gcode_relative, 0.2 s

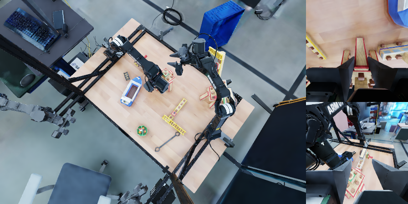R 154 35 278, -39 82 -42, 91 40 -6, 49. L 43 33 116, 25 -5 -97, 18 98 0, 31. Camera -271 -193 1109, 18 16 -97, 65 -76 0

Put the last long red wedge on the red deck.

T2 G91 G1 X0.0 Y0.4 Z-0.2 A0.0 B0.0 C0.0 S49.3
